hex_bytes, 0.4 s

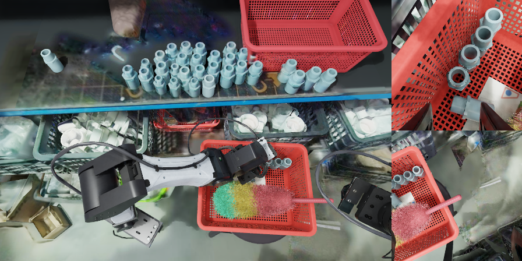R 356 498 70, 23 88 42, 88 0 -47, 98. L 179 728 229, 55 76 35, 48 6 -88, 41. Camera 800, 0 91 42, 100 0 0

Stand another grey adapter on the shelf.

8008008008008008000007A280B8C07F580880E8E9
